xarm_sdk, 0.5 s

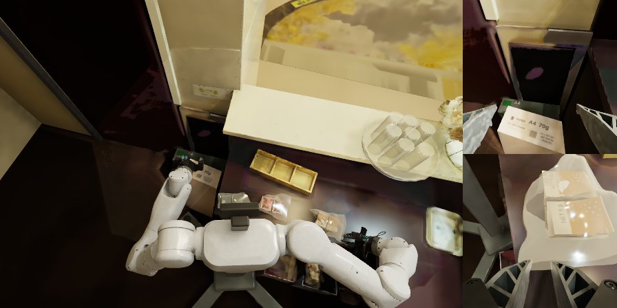R 61 -504 16, 36 56 -74, 85 -53 0, 18. L 450 201 134, 78 -10 -61, -14 -99 -2, 83. Camera -126 34 1279, 46 -2 -89, -4 -100 0
right.set_servo_cartesian([61.2, -503.5, 16.5, 179.8, -41.9, 57.9])
right.set_gripper_position(181)
left.set_servo_cartesian([449.8, 200.5, 134.3, -178.4, -52.3, -9.5])
left.set_gripper_position(850)

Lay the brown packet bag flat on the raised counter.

right.set_servo_cartesian([61.1, -504.1, 26.3, 179.7, -41.9, 57.9])
right.set_gripper_position(0)
